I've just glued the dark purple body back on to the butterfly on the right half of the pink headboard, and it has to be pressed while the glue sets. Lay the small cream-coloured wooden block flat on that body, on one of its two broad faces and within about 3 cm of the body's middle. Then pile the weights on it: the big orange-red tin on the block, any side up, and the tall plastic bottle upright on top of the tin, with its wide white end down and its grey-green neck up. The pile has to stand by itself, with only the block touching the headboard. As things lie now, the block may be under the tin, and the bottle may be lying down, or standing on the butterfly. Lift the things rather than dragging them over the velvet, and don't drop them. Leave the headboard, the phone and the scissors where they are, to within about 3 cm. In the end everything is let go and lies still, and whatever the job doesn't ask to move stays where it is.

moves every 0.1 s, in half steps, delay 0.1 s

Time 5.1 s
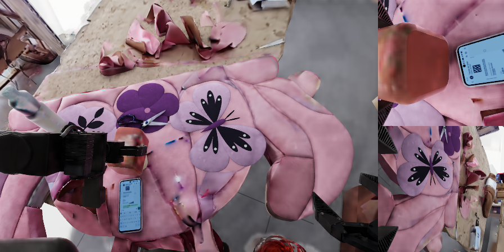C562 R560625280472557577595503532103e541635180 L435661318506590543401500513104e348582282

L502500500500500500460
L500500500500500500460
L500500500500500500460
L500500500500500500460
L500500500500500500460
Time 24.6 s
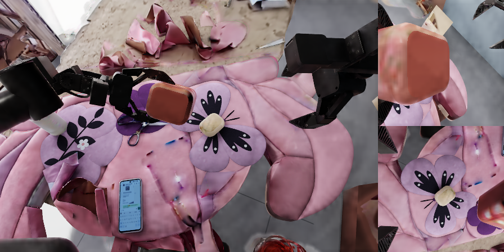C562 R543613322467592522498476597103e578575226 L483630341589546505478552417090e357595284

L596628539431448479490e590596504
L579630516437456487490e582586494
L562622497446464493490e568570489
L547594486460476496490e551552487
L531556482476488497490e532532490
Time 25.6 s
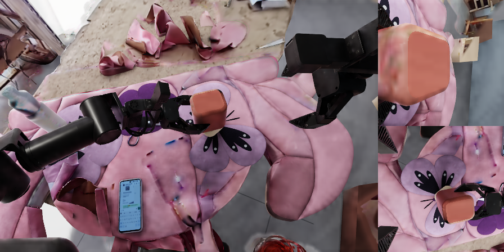C562 R543613322467592522498476597103e578575226 L500664346587545518521500402090e376616284

L508492496
L508492496
L506494498
L504496500
hold
hold
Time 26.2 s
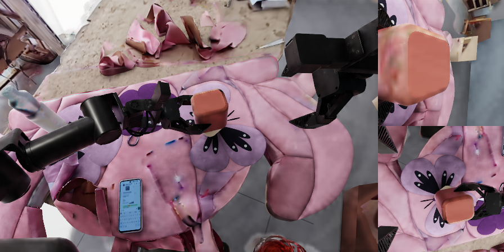C562 R543613322467592522498476597103e578575226 L502663346588544518520500402090e377616284

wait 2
L500504500
L500506500
L500510500
L500510500
L500510498
L500510496
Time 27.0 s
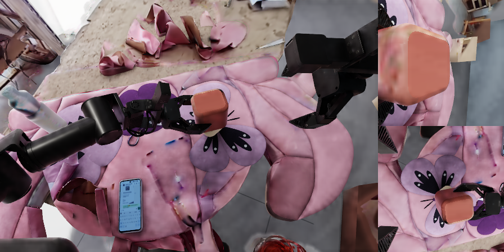C562 R543613322467592522498476597103e578575226 L502663346588543519521500402090e377617284

L500510496
L500510498
L500510498
L500510498
L500510496
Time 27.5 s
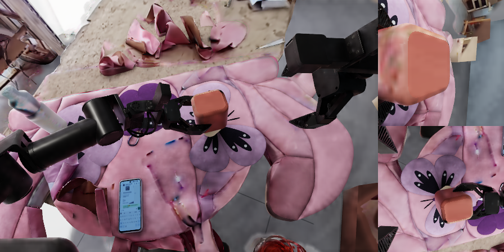C562 R543613322467592522498476597103e578575226 L502665346588543519521500402090e378617284

L500510496
L500510496
L500512496
L500512496
L500512496
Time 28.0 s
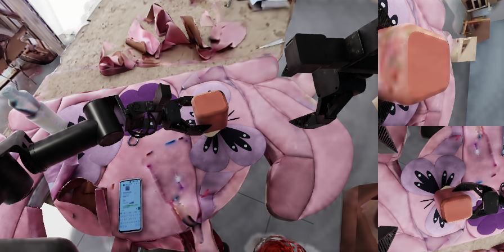C562 R543613322467592522498476597103e578575226 L502665346588543519521500402090e378618284

L498512496
L498510496
L498510496
L498510496
L498510496
L498510498
L498508498
L498508498
L498506498
L498506498
L498506498
L498504498
L498504498
L498504498500500500514
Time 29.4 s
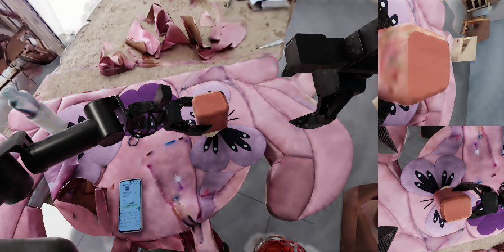C562 R543613322467592522498476597103e578575226 L502666346588543518520500402090e378618284

L498504498500500500514
L498504498500500500512
L500494504502500500507
L500490506
L502490504
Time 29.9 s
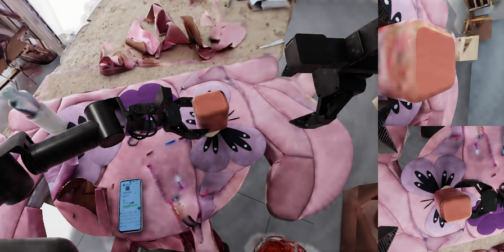C562 R543613322467592522498476597103e578575226 L502667345588544518520500402103e378618283

L500494504
L500496504
hold
hold
L488490499
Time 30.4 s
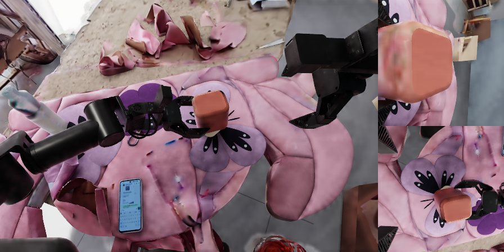C562 R543613322467592522498476597103e578575226 L502666346588544518520501402103e376617283

L476480495
L456462492
L441448487
L434434471500492500500
L438428455500484500500
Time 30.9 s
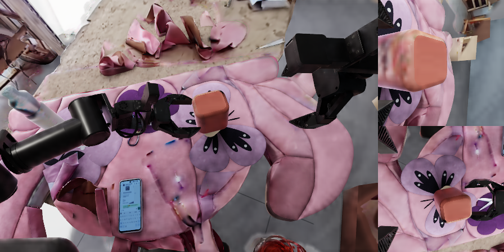C562 R543613322467592522498476597103e578575226 L491656342587544520523500403103e365614281

L447426435500480500500
L448428426498476500500
L450430420498478500500
L450430422500478500500
L452428424500476500500
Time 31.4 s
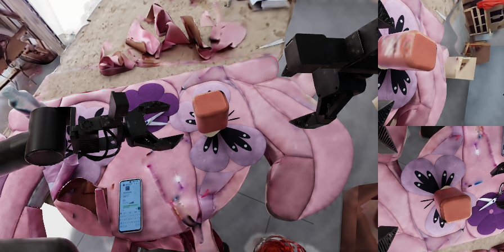C562 R543613322467592522498476597103e578575226 L478638326581544539543499410103e347609274

L452428422498478500500
L463442436500484500500
L470456451502486500500
L485478473500492500500
L497494488
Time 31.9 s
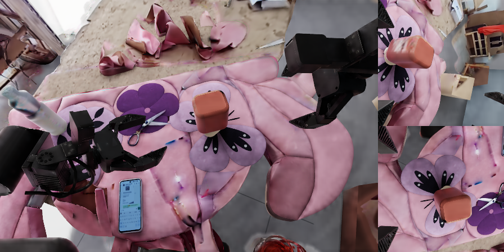C562 R543613322467592522498476597103e578575226 L470625313574544550557499418103e339605269

hold
hold
L490506506498498502500e494492496
L457522528498488508500e480472491
L405538563497472516500e459446480
L350546592495456524500e444426465
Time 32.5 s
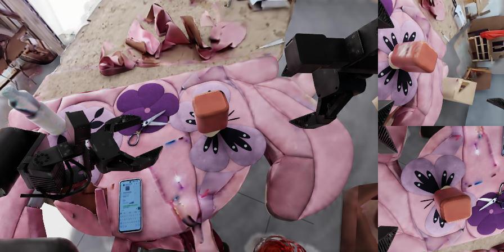C562 R543613322467592522498476597103e578575226 L462629318567549555564500423103e335599265

L295540614495440526500e437414445
L247526617493426522500e432414421
L211510602493416516500e435426399
L195496573494410508500e444446385
L205492535494410500500e456470378
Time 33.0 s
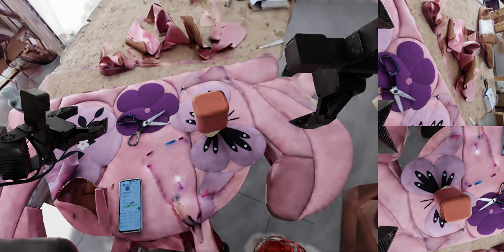C562 R543613322467592522498476597103e578575226 L399637342513562577597508477103e322584248

L238496499492416492500e468492385
L288508474491430486500e481508401
L348516465493446486500e490518422
L413504478498466490500e496518454
L468492496502488496500e499510482
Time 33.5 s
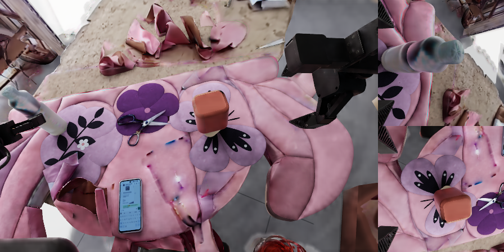C562 R543613322467592522498476597103e578575226 L353639337477569569595501531103e316583227

L492494500
hold
hold
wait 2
L501514514500500498500e501498514
L496546544498498494500e504494546
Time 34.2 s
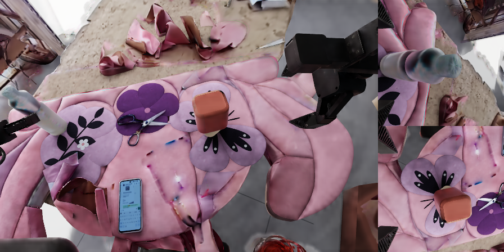C562 R543613322467592522498476597103e578575226 L352639338477568570595500531103e316584226

L486584577498498494500e510490580
L474602591500500500500e517488595
L470600578500500506500e521490591
L477562553500502508500e517490565
L491520528e510494532
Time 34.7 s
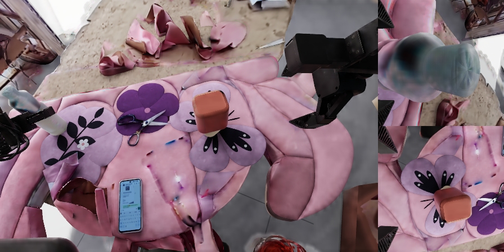C562 R543613322467592522498476597103e578575226 L347658355478568570595498532103e318582241

L498502510
hold
hold
hold
L500500502500500500460
L500500502500500500460
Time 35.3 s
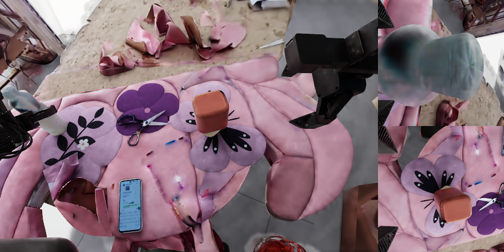C562 R543613322467592522498476597103e578575226 L346659358477567570595499531099e319581245

L500500500500500500460
L500500500500500500460
L500500500500500500460
L500500500500500500460
L500500500500500500460
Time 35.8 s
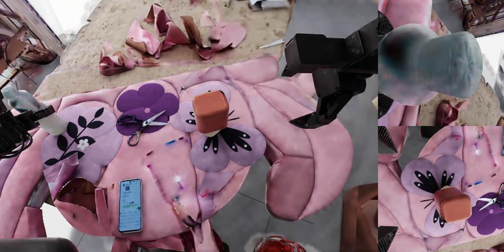C562 R543613322467592522498476597103e578575226 L346659358477567571595499531074e319581245

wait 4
L500486500
L500470500
L516442501
L532420506
L563408509
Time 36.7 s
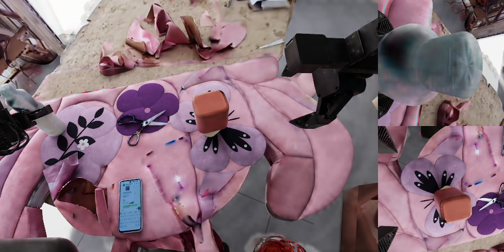C562 R543613322467592522498476597103e578575226 L348654356477569569595500532074e319580244

L580408506
L594408505
L592408507
L592408505
L594408505
